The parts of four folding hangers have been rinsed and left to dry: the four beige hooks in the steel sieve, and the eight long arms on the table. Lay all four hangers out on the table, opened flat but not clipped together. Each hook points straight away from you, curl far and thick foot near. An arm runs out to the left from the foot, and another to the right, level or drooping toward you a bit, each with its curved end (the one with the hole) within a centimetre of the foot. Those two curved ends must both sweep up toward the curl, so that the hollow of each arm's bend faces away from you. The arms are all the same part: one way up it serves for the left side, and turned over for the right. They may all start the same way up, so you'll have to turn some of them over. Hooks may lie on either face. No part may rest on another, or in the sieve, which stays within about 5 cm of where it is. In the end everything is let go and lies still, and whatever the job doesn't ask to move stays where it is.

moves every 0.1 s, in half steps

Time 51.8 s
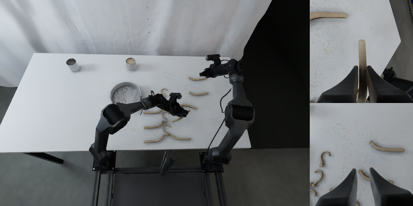C562 R568706406465583544591519537022 L540731349572569495560434455012

R545622583513386407500 L437564430600592520490
R546626577507386410500 L431560433595594522490
R546630572503384411500 L428556436591596523490
R548630565496384412500 L440540452573578518490
R548632559492384413500 L454526467555560513490
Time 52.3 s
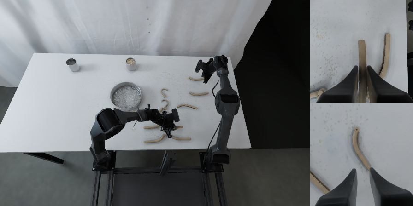C562 R577732423490594532530472591022 L526744334558581498515487402012

R540608542489406429500 L485516492531534504490
R533584527489428446500 L507512510517516501490
R521544511492462467500 L512504513507504499490
R513520502495482483500 L509504510
R506508497496496493500 L504500504
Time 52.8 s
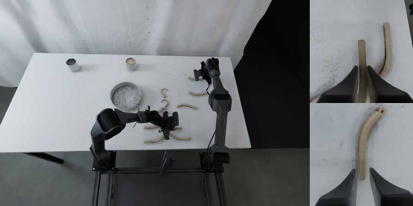C562 R583747429507596528475475594022 L525746333557582501501500400012

R504506499 L503500503
R503504497 L503500503
R503508494 L503500503
R503508494
R502506496
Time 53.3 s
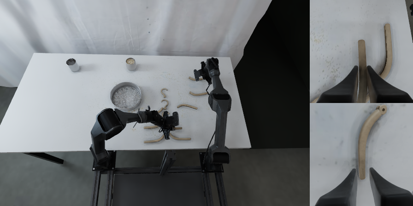C562 R583748429509596527474476594022 L525747334557582501501500400012

hold
hold
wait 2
R497522506 L529500517500504500490
R492544510 L556502533501506499490
R491548514503502500500 L570506545500506500490
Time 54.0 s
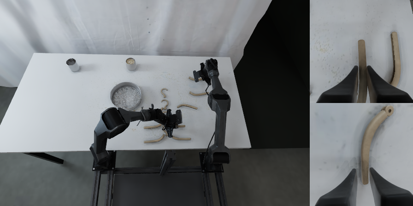C562 R583750429509596525475477594022 L530746337558582502501502400012

R494542517506502500500 L569512546499508501490
R496522514506502500500 L534534529497506503490
R498518507 L498552513
R501512504501500501478 L483544502
R500512503501500501478 L486524502
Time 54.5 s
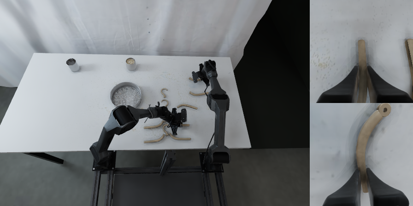C562 R582754431509596527476476594012 L538753341558582498496501400012

R499492501500498500490 L490508504
R499474499500498500490 L491504505
R470460482496502501490 L491504505
R442452466491504505490 L491504505
R413454446488508505490 L493502504
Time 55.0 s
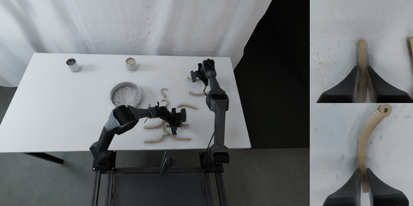C562 R579752429509596525476477595011 L537754342558582499497501400012

R400460434488510505490 L496502501
R399474421488512505490 L497500500501500501514
R407482415487514504490 L499500499501500501511
R417484411489514502490 L497480497501500501508
R422482411490514501490 L494460497
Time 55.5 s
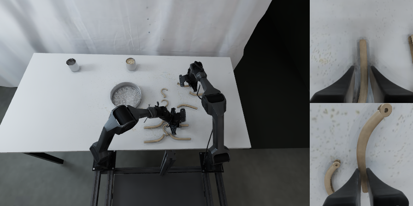C562 R558748412508599513484488598011 L536754342557582499497501400022

R430482404492514500490 L464424490508506503500
R433484402493514498490 L433396483514510506500
R441488397492514497490 L398394474519512512500
R449488393493514495490 L378404476523510517500
R460490393493514495490 L361424478526508520500
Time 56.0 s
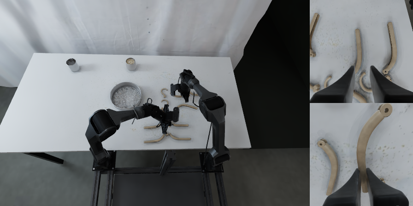C562 R544746387512599502494499600011 L519734339551586506490513401022

R468490396495512494490 L354434481530506521500
R478492422497510497490 L349446485533502521500
R487492447500506497490 L349454488533498521500
R494500484 L379470494527496518500
R499506511 L409480498521496514500
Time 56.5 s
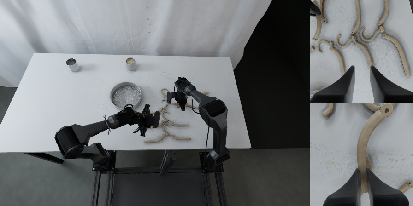C562 R540746374516599498499502600011 L493724336540589523485531406022

R501504518 L450488502512496508500
R502502514 L477492502506498503500
R502500509 L491494502
R504498507 L496496501
R504498507 L497496500
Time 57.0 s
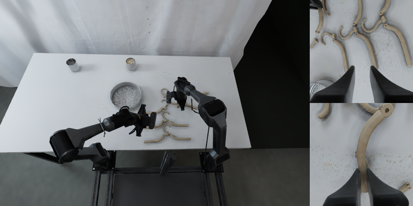C562 R539747375516599499499501600011 L487723337537589528485535408022

R504498507 L496496498
R504498507 L497498500
R503500506
hold
hold
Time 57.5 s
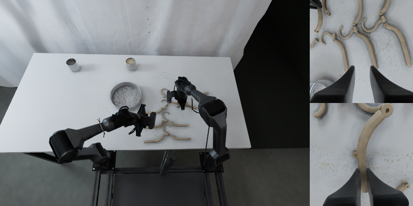C562 R540747376515599500499500600011 L486723336537589528485536408022

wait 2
R502502523
R505506544
R509508557
R513510556
R504530531
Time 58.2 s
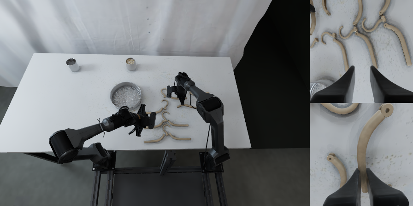C562 R540749387514599502500498600011 L486723337537589528485536408022

R492548510
R490540495
R490522495
R493504498
R493500495
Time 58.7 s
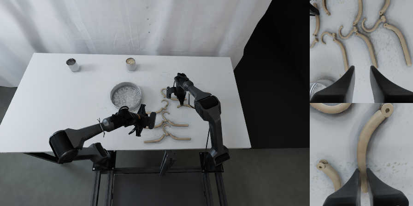C562 R540754388515599500500501600011 L486723337537589528484536408022

R495500494
R496500496
hold
hold
R501500499500502500514
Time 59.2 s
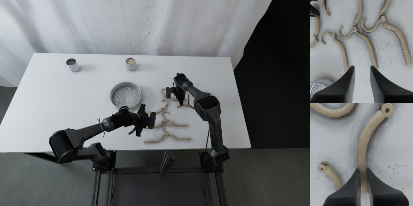C562 R540754388515599500499500600011 L486723337537589528484536408022

R501500499500502500512
R503474500503500503509
R503446503506498503500
R553436522504490510500
R604440541501482516500
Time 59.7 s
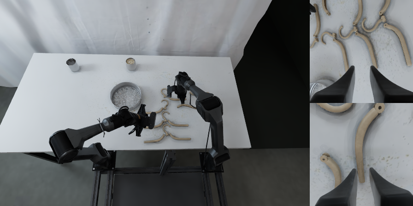C562 R543749389513599503496498600022 L486723337537589528484536408022

R655474549495478518508
R673502548493476519508
R640514532495478518500
R602520521496480514500
R552514512498488510500
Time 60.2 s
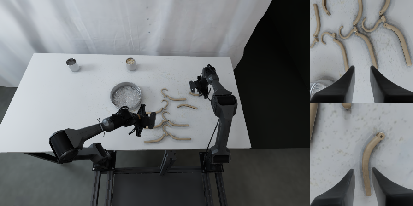C562 R573749396503600499483501599029 L486723337537589528484536408022

R517506509501494507500
R500500508
R495500507
R495500507
R497500506
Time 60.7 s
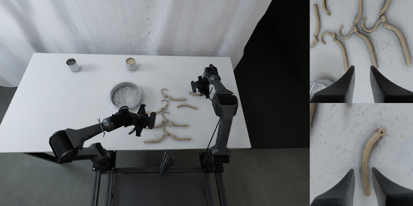C562 R574749396501600499481501598029 L486723337537589528484536408022

R498500504
hold
hold
hold
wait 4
R500520500
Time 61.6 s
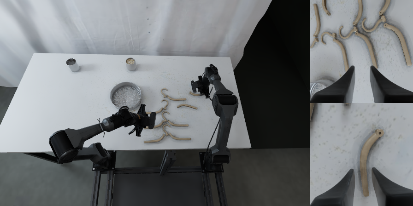C562 R573749397500600500481500598029 L486723337537589528484536408022

R500542500
R500550494
R501548486494500500500
R499530487494500500493
R499514490496500501493
